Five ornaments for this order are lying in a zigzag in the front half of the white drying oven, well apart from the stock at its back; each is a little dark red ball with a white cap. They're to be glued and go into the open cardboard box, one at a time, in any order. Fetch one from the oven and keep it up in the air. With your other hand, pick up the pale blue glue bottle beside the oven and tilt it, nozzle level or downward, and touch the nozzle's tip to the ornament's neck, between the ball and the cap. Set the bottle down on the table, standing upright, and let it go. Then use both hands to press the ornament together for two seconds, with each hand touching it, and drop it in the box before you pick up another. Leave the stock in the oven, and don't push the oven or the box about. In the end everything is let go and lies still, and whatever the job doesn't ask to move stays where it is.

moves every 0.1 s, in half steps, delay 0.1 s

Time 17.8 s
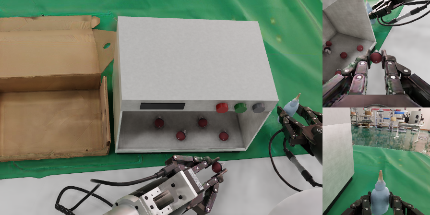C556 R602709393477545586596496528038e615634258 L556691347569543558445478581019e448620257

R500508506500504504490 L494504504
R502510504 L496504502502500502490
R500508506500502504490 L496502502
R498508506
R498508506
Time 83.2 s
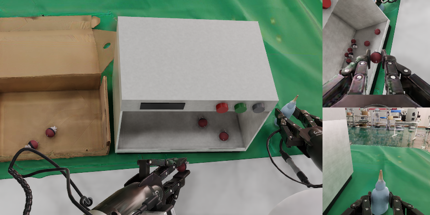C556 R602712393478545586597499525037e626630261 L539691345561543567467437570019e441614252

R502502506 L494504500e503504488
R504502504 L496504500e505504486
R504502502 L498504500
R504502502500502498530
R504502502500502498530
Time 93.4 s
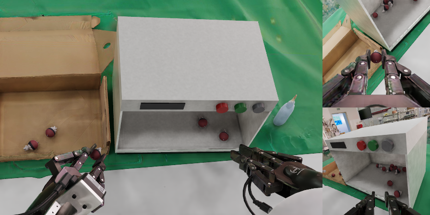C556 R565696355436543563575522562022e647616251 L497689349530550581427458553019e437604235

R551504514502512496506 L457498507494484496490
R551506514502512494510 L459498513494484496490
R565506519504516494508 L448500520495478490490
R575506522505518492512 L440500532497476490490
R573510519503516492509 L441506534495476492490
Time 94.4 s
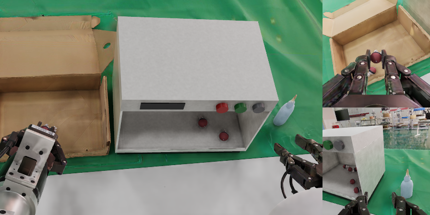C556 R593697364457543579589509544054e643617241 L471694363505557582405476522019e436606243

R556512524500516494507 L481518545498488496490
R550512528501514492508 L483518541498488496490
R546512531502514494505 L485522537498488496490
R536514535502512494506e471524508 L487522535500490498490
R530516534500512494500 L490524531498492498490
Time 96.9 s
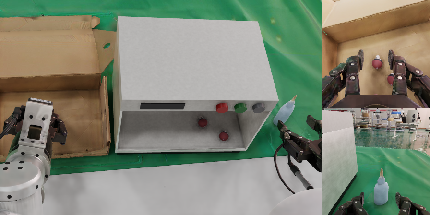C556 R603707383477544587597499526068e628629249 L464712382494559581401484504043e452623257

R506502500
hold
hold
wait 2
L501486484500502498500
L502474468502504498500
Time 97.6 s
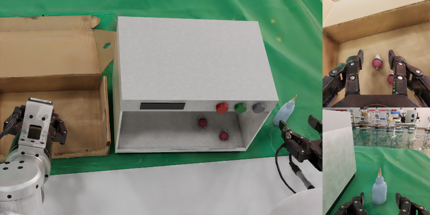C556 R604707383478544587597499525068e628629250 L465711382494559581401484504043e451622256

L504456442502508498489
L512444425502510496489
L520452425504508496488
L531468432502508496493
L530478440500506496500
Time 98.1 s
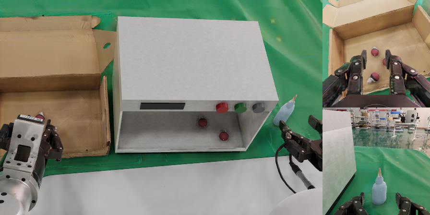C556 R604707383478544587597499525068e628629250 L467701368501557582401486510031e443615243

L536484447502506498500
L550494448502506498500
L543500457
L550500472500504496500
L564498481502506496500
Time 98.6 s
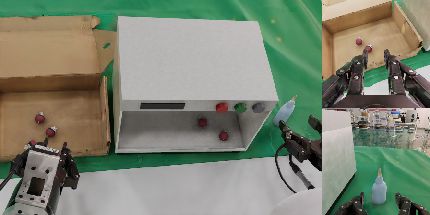C556 R604707383478544587597499525068e628629250 L477698356506556583402488515029e444613233

L561502484502506496500
L563502491502506496500
L569502495502506496500
L556502496
L556502500500504498500
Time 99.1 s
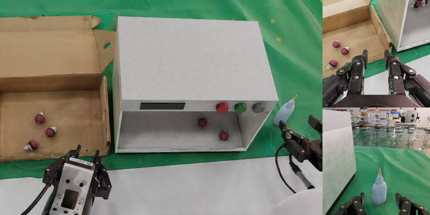C556 R604707383478544587597499525068e628629250 L492699353511554583402490520029e449617231

L566500505502506498500
L554498504
L550502504502504498500
L562502507502504498500
L550500506
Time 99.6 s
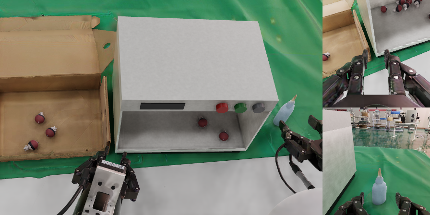C556 R604707383478544587597499525068e628629250 L507699354516553584403492523029e456623232

L548500508500504498500
L558504508500506498500
L572500509502506496500e544524505
L568502509502504496500e546524503
L563502511502504496500
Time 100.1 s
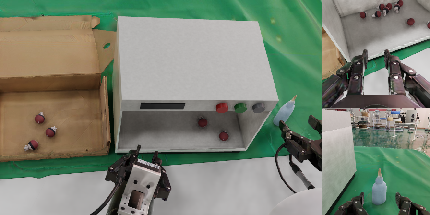C556 R604707383478544587597499525068e628629250 L522700355520551583404494527029e464628235

L559502510502506498500
L557502510
L557502510500504498500
L555502510500506496500
L549502510
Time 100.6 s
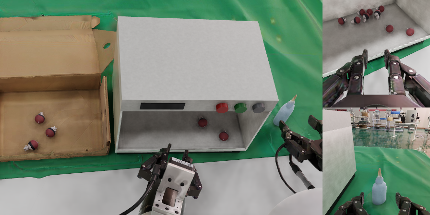C556 R604707383478544587597499525068e628629250 L536701357524550583405495531029e472633238

L548502508502504498500
L547500510
L543504509500504498500
L543500509
L537502509502504498500
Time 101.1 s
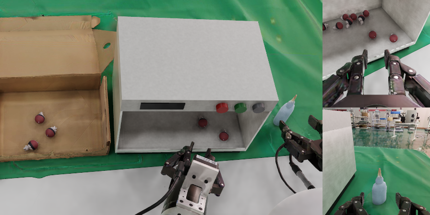C556 R604707383478544587597499525068e628629250 L549702360529549582406497534029e480635241

L535502509
L529506508500504498500
L529502508
L518500505
L516500505500502498500
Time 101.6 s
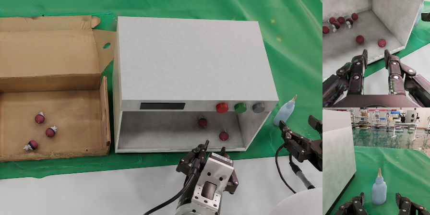C556 R604707383478544587597499525068e628629250 L557703362532548582407499537029e485637244

L515504509
L513502509502502498500
L509502509
L503506510500502500500
L505504512e495500518
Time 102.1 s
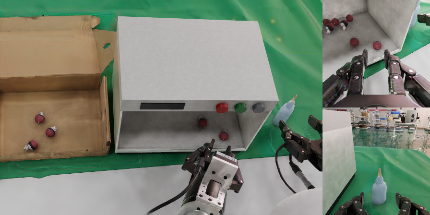C556 R604707383478544587597499525068e628629250 L560704363534548581408499538029e486637246

L505502512502504500500
L503506510
L500506506
hold
hold
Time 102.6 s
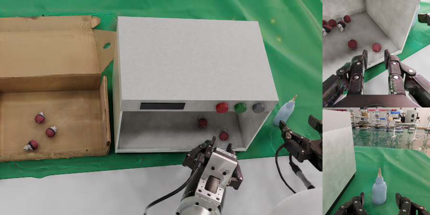C556 R604707383478544587597499525068e628629250 L561705365535547581408499540029e486637249

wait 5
L503504508
L505508514
L508512523
L510516529
R497502508 L510518529
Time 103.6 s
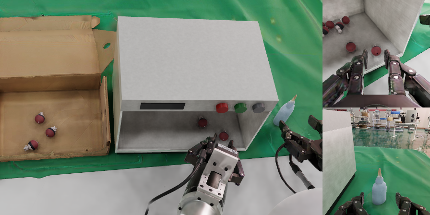C556 R604707383478544587597499525068e628629250 L562707369535547581409499540029e489637252

R497506516 L510518529
R494508524 L507514521e506498533
R492510525 L505510516e498498530
R490510523 L501506508500502500480
R492510522 L498504502500500500480
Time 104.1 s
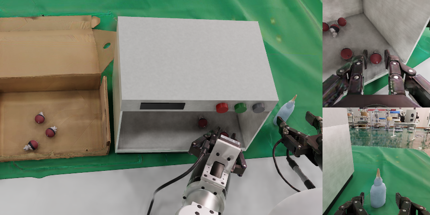C556 R604709388478544587597499525068e626630254 L565709375536547581408500540026e492637259

R492508522 L498502498500500500486
R493508520 L498502498500500502491
R491506517 L498502498500500500491
R493506516 L498502498498500500491e489498511
R495504514 L495490490e478498504
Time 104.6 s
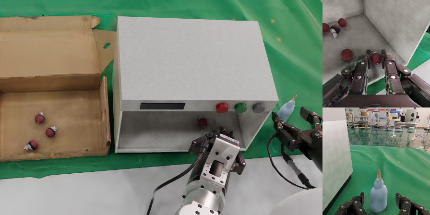C556 R603712392478545587597499525068e623631259 L565709375536547581408501540019e492637259

R495502510 L493478485
R495500508 L497476488
R496500504500500500460 L499480488
R496500502500500500460 L497484490
R498500500500500500460 L497488490
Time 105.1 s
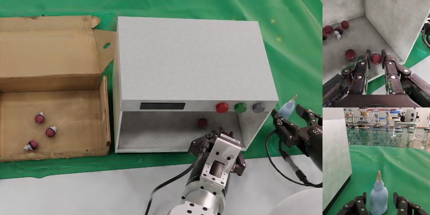C556 R602712394478544587597499524058e622632261 L563706373536547581409500540019e487637258

R500500500500500500471 L499490492
R500500500500500500473 L499490492
R500500500500500500473 L499490490
R500498500500500500473 L497490490
R500498500 L499494492
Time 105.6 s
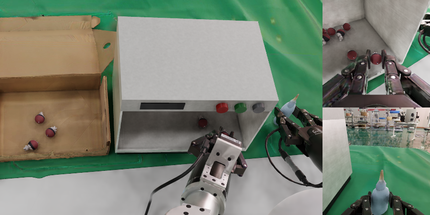C556 R602712394478544587597499524037e622632261 L563702371536547581409500540019e485637257

hold
hold
hold
hold
hold
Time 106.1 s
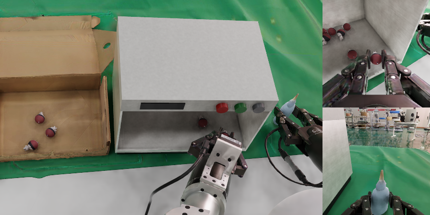C556 R602712394478544587597499524037e622632261 L563702370536547581409500540019e484637257

hold
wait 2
R500492500502496494490 L496496496502502502490
R500482498503490490490 L495494490504504504490
R501468492505484482490 L491490479505508508490
R499460488508480477490 L490486471505510510490
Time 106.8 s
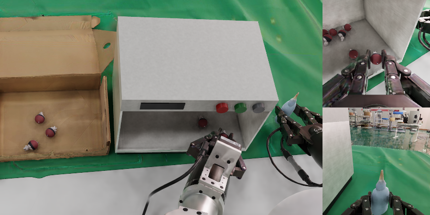C556 R602710394477544587596494529037e625631260 L562701368536547581410497542019e482636256

R494464475508478475490 L488484469505512512490
R493470465508476473490 L490482467507512513490
R493476455510476473490 L490484469509514515490
R493480453510476473490 L492490467509516517490
R496482452510476473490 L490492471509516517490
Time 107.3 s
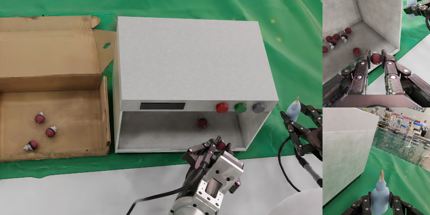C556 R600702386470544584583469546037e634626253 L559697361539546579416482552019e473634253

R496480452512474473490 L492492471509516517490
R494484447512476475490 L492494473509516517490
R496486448512476475490 L494494475509516515490
R496486448512476475490 L492494475511516517490e479490482
R498484450512476473490 L494494475511516517490e484492479
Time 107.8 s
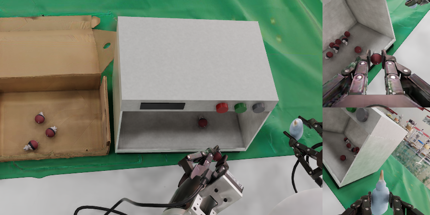C556 R598698374462544582562447557037e638622244 L557695355543546577427468560019e466632252

R492486451514476475490 L494498475509514515490
R489486453514476475490 L492496477511516515490
R487488457514478475490 L494498475511516517490
R481488460516476475490 L492500475511516517490
R477488464516476477490 L494496475511516515490
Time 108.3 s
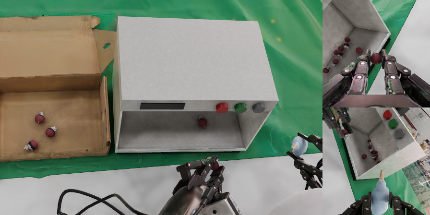C556 R596695360454544577529426560037e639618235 L555694349547545575444449566019e460629249

R474490468516476477490 L492500475511516517490e486490479
R470490474516476477490 L496498476511516517490e490492477
R466490477516478477490 L492498477511514515490
R459490485518476477490 L491498479511516515490
R455490489518476477490 L492500477511516515490
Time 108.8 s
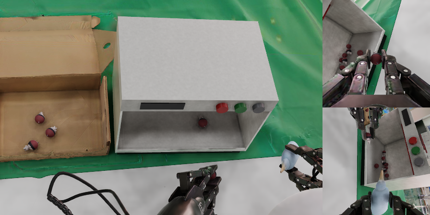C556 R589693353448544573501415553037e638616231 L554693343551545573461436566019e456626246

R448492494518476479490 L494498477513516515490
R442490500518476479490e483514507 L496500478511514515490
R443492508517478481490e483518511 L496502478509514515490
R443488514517482485490 L496498478511514513490e489490481
R447494512515482487490 L493498479511514513490e491490479
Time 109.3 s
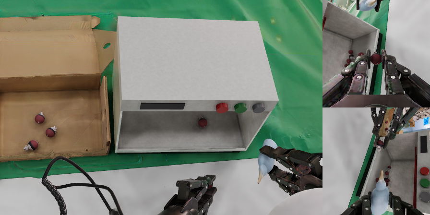C556 R577692351442545568473411536037e636619232 L552693338555545571480425563019e451623245

R447494512515482487490 L491504479509512513490
R451496512515484487490 L493500485509510511490
R453496511513486487490 L495500484507510511490
R455494509513486489490 L495500484507510511490
R455492509513484489490 L495498484507510509490
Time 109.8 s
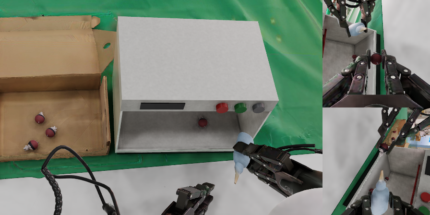C556 R565692353438545564456412519037e634622237 L551692333557544569495418557019e449620242

R461496509513486491490 L497500484508510507490
R463494507513488491490 L497500488508508507490
R467498506509490491490 L495502492505506508490e499496488
R468496504509490493490 L495502492506506506490e499496486
R480494505506494496490 L498500494
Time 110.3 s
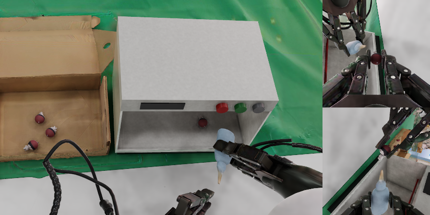C556 R555692354435545561445416503037e633624241 L550691330560544567506414550019e447618242

R484498503506494496490 L494506496502502504490
R482498501506492494490 L496504496
R484498501504494496490 L496502496500502502490
R488498497504496498490
R490498495506496496490
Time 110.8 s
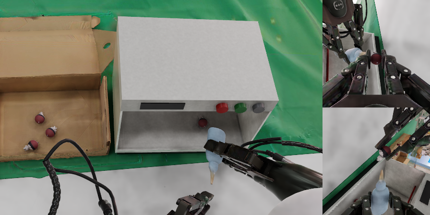C556 R551692354433545559442419496037e632625243 L550692328560544567509413549019e446617241

R488500493504496496490
R490500493504494496490
R488500493504494498490
R492500495
hold
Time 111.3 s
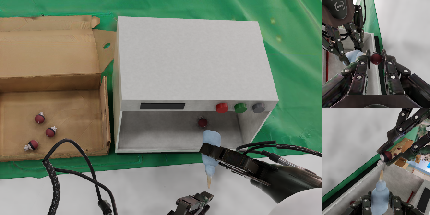C556 R549692352432545558440421490037e632625242 L550692328560544567509413549019e446617241

hold
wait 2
R496500498
R492502493
R494502494
R499502492
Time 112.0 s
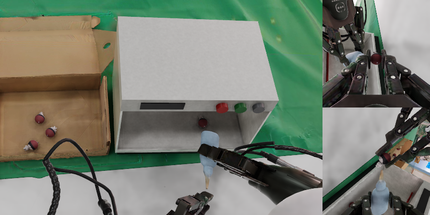C556 R548692352431544558440420490037e631625242 L550692328560544567509413549019e446617241

R499502490
R499500492
R500500494
R501500492
R500502494
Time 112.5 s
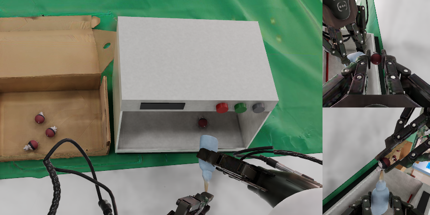C556 R547692350431544558440421490037e631625240 L550692328560544566509413549019e446617241

hold
hold
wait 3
R499498510
R500496524
R512496527498504502490
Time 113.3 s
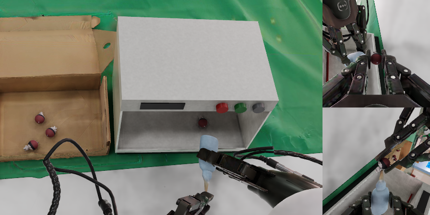C556 R547692350432544558440420491037e631625240 L550692328560544566509413549019e446617241

R524494524496508504490 L502502496
R539498517487516511490 L502502496
R553498514483522517490 L502502498
R562502505481524517490
R564504501479524518490
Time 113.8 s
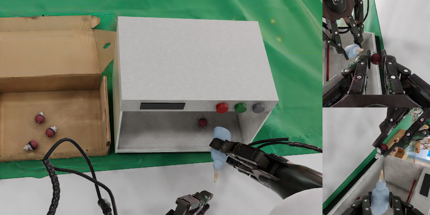C556 R555691354434544561449414506037e632624240 L550692329560544567509413549019e446617241

R564500499481524519490
R564502499481524519490
R562504497480524521490 L502500504
R562504499480526521490 L501500508498498498490
R560506502480526521490 L499500514496496496490
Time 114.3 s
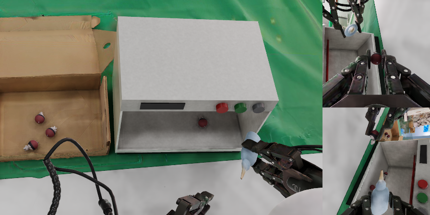C556 R569691354440543567471410532037e634621235 L550692329560544566509413549019e446617241

R558504506482524521490 L497500518496496496490
R553506510482524521490 L497498520496498496490
R549508512482524521490 L499498520496496494490
R547506517482526521490 L497498520496496496490
R546508523482526523490 L499500516498498496490
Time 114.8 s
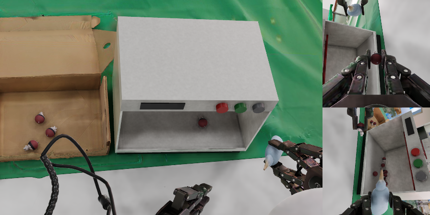C556 R582692355446543572499414551037e636619233 L549692333560544566503415553019e446618243

R538508527484524523490 L501496518498498496490
R536506531484524523490 L499500516496498498490e506506498
R533506537486524523490 L499496516496496496490
R529508536486524523490 L499496516498496496490
R527508540486526523490 L501498514496496496490
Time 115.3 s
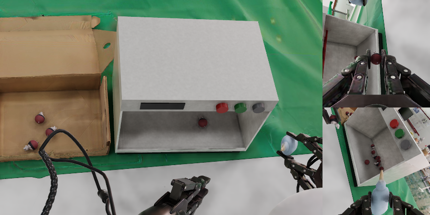C556 R590694361453544576527424560037e637619235 L549692336560544566500417555019e447619243

R523508544486524523490 L499498514496498496490
R521508548486524525490 L499496514498498496490
R518508551488524525490 L497500514498498498490
R516510551488524525490 L497502512
R516510553488524525490 L499498514498498496490
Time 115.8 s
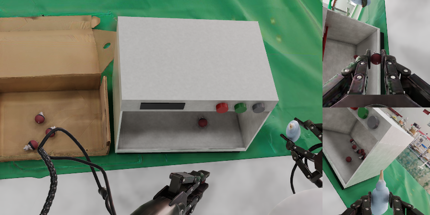C556 R596697373461544581560445559037e637622243 L549692340560544566495419558019e448620245

R512510551490524523490 L499498514
R514510551490524523490 L499500510498498498490
R511512547490524525490 L499500510
R513510547492522523490 L499498510498498498490
R509512541492520523490 L499498510498498498490
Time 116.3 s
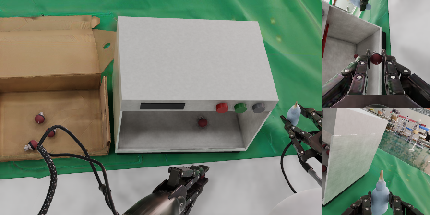C556 R599700384469544584582467548037e635625251 L549692342561544567492420559019e448620246

R511512539492522523490 L499498512498498498490
R509516535492522522490 L499500510
R508518531492520522490 L497498510498498498490
R506522523495516520490 L499498508
R503524514497514516490 L499498510498498498490
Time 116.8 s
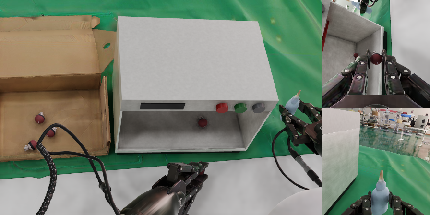C556 R601704391475545586593487534037e630628257 L549692344561544566490421561019e448620247

R503512508497510510490 L500500506
R503510508497508508490 L498498506
R505510510500508506490 L500498506
R502510506500506506490 L500498506
R504508506
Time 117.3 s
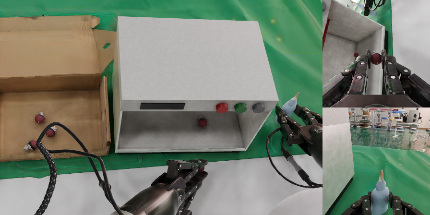C556 R601709393478545586596497527037e624631259 L549691345560544566489422562019e449621248

R506508506
R502508506
R502508506
R502508506
R504504504
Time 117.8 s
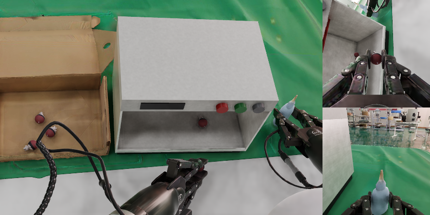C556 R601712393478545587597499526037e621632261 L548691346560544567489422561019e449621248

R504502502
R504502502
R504502502500502500530
R504502502500502500530
R504500502500502500525
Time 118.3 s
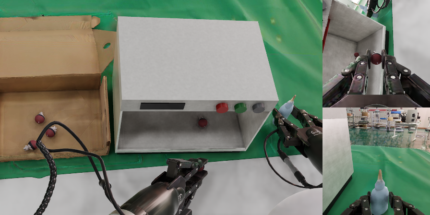C556 R601713393478544587597499525049e620632261 L548691346560544567489422561019e449621248

R502498502500500500509
hold
hold
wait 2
R505490484
R508482469
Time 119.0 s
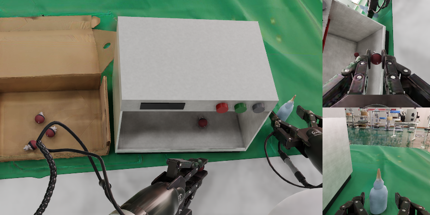C556 R602713393478545587597499525066e620632261 L548691346560544567489422561019e449621248

R514478445
R513474433
R508484450
R491486453498494504494
R478478446498490506494
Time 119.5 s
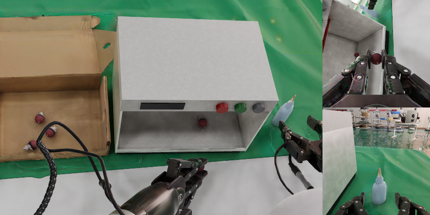C556 R604707383478544587597499525066e626629249 L548691346560544567489422561019e449621248

R481488456498492504500
R467492461498488506490
R453486458497484508491
R468492470498488506494
R464494471496488506489
